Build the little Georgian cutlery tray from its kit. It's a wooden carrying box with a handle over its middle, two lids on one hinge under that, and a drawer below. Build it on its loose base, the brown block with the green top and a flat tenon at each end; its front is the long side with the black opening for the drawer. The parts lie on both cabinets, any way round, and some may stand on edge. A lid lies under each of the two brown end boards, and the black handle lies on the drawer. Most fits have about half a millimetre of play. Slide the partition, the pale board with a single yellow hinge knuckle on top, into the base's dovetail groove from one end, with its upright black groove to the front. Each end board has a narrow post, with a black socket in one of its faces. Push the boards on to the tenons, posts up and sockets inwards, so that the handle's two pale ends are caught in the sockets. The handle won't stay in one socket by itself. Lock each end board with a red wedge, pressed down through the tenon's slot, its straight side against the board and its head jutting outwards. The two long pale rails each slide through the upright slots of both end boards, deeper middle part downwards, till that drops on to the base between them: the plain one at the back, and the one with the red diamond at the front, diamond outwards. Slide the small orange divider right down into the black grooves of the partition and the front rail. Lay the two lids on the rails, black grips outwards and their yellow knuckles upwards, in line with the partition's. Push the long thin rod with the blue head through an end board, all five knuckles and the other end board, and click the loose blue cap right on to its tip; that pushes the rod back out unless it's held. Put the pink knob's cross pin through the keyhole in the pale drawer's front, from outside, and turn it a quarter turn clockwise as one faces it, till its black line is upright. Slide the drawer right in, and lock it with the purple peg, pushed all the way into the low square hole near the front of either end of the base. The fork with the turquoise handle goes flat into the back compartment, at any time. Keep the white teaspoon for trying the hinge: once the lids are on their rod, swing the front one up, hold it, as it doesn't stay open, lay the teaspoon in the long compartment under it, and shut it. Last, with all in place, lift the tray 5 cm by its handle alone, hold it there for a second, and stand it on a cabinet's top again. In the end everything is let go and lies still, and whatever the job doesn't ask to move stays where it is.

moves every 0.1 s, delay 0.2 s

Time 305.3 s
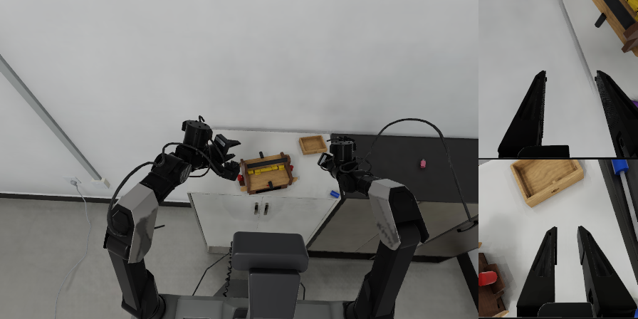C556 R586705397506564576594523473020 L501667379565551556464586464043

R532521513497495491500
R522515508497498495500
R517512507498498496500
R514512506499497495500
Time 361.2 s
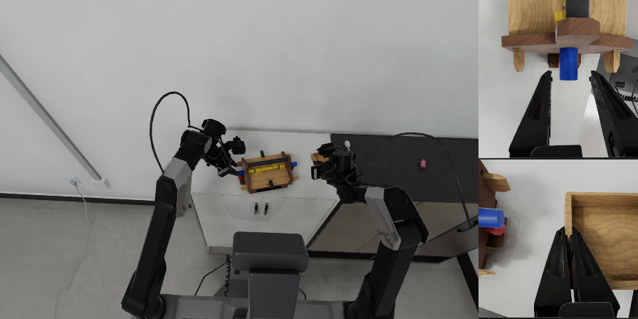C556 R573707394478557580596499527005 L501706383558581510521497402034

R493483472
R488486473
R483490469502499501495
R477491463501497501496
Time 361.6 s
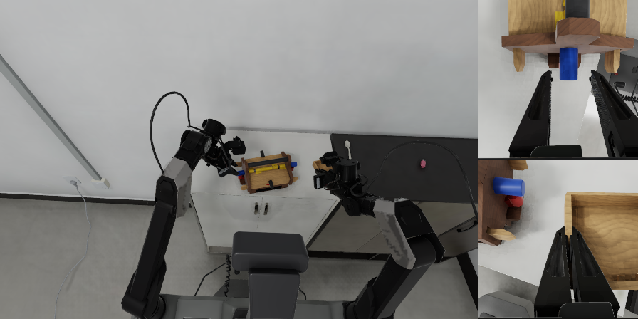C556 R572704382477557579596500528005 L501706383558581510521497402034

R482491474502497501495
R479494478503499501496
R475500477
R467505471
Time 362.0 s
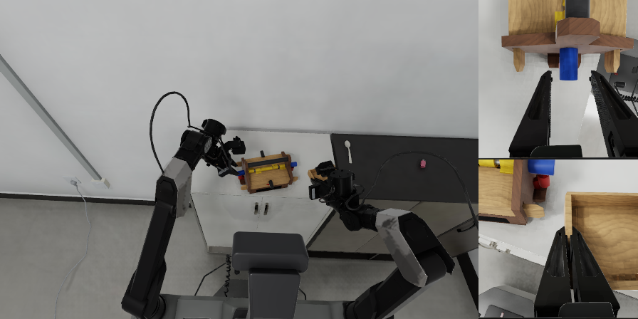C556 R566703372477556579596500528005 L501706383558581510521497402034

R475502478
R473504482502499501496
R470507483503501501495
R463513479502500501496
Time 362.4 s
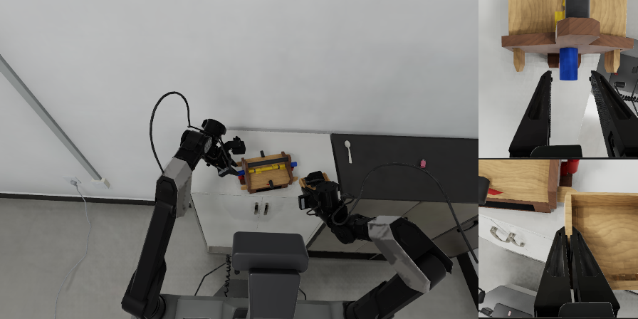C556 R557705365478555580596500527005 L501706383558581510521497402034

R472513483
R471511484501499500495
R469511485
R461513482502500501495
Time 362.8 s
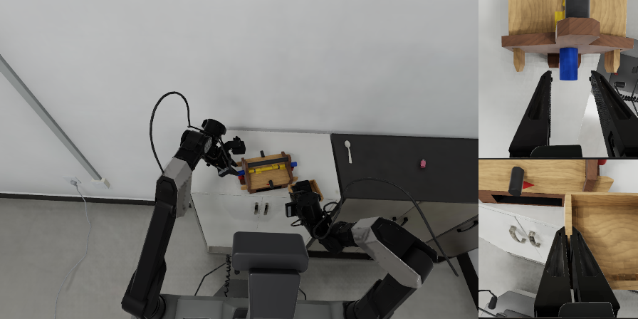C556 R547708360480553582597500524005 L501706383558581510521497402034

R471511486
R470511487
R469513488501501501495
R462515487502501501496
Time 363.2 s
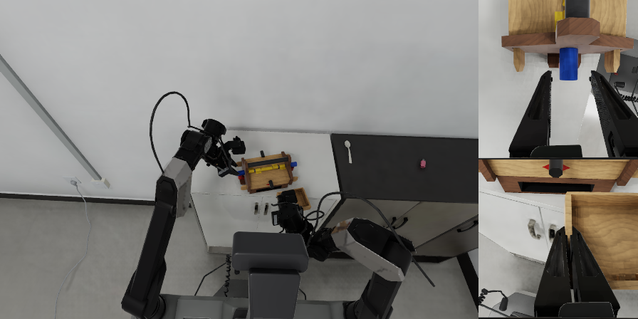C556 R537713355481552583598500522005 L501706383558581510521497402034

R471514489
R479514502
R486513513
R488512516
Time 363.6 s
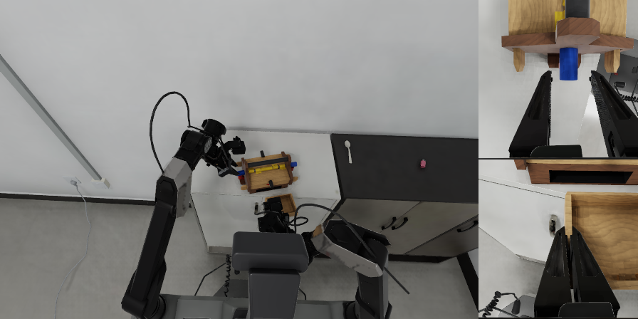C556 R527718353483551584598500520005 L501706383558581510521497402034

R493513515
R494509512
R495506510501501501495
R496503507
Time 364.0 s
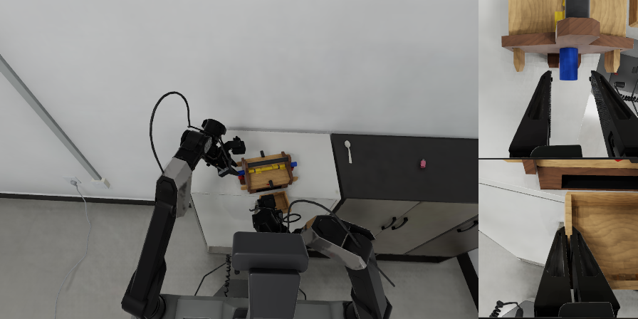C556 R522723357482550584598500521005 L501706383558581510521497402034

R497502506
R498502506
R498501507
R498502507
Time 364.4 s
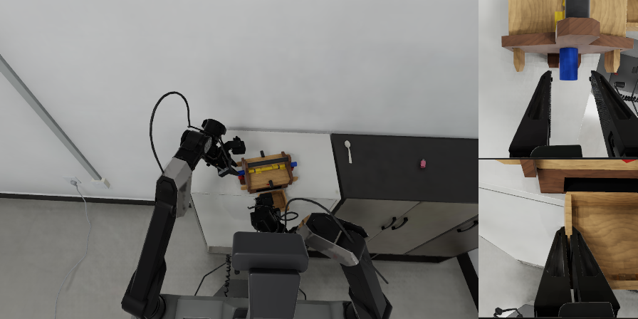C556 R521725360482550585598500520005 L501706383558581510521497402034

R498501507
R498500504
R499498502
R499497501
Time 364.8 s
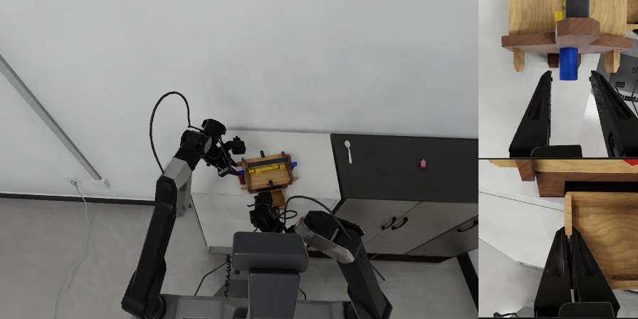C556 R521727362482550585598500520005 L501706383558581510521497402034

R499496501
R499496501
R499496501
R499497500
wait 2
R499498502
R499496504501500501495
R499497503
hold
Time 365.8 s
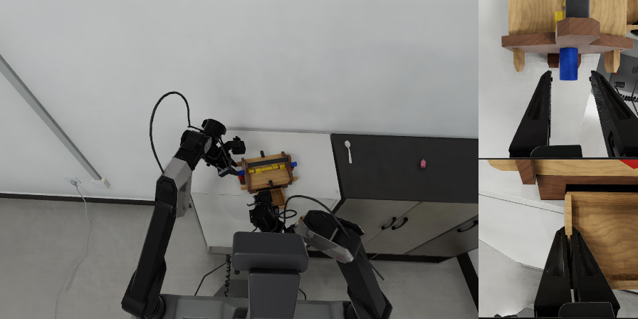C556 R520726363482550585598501520005 L501706383558581510521497402034

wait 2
R500500501
R500501502499499500496
R500501502
R501501503
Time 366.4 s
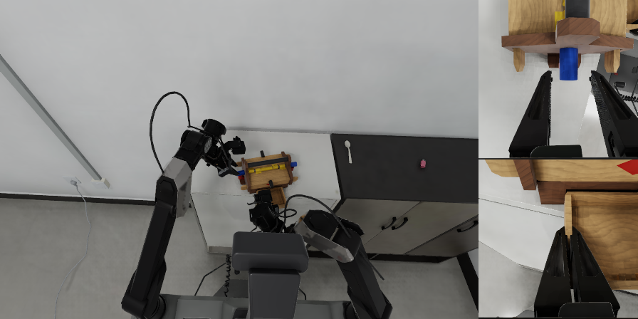C556 R520726364481549585598501521005 L501706383558581510521497402034

R500501503
R500501503
R499500507
R499500510
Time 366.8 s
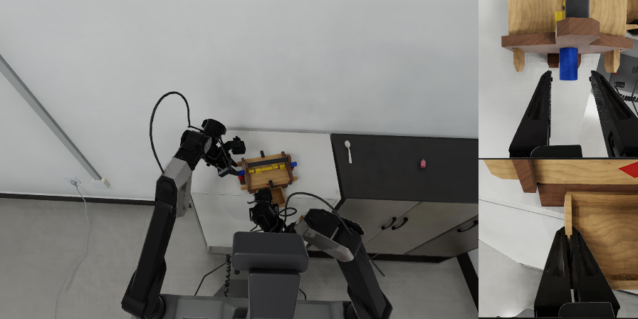C556 R520726364481550585598501521005 L501706383558581510521497402034

R499499509
R500500507
R499499508
R499499510
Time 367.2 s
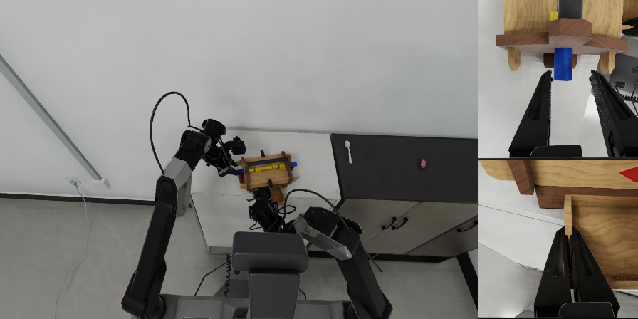C556 R520726367481550584598501522005 L501706383558581510521497402034

R499499510
R499499508
R500499505
R500499503
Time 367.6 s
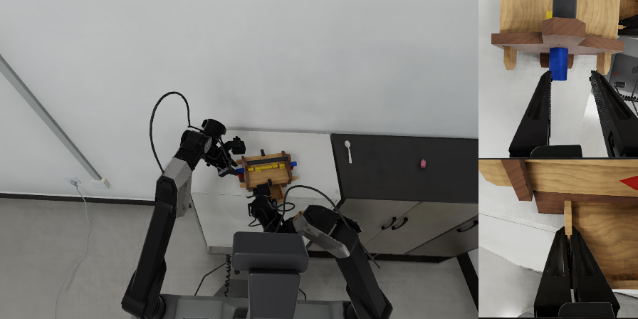C556 R519727369481550584598501522005 L501706383558581510521497402034

R500499502
R500499502
R501499502
R501499502
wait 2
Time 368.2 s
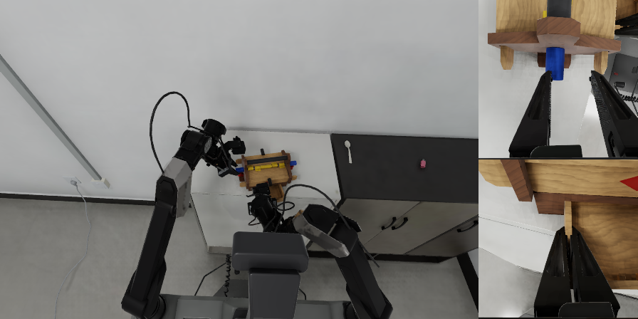C556 R519727370481550584598501522005 L501706383558581510521497402034

hold
R499499501500502500495
R497500500500503500495
R497500500501504501495
R497499499501504501495
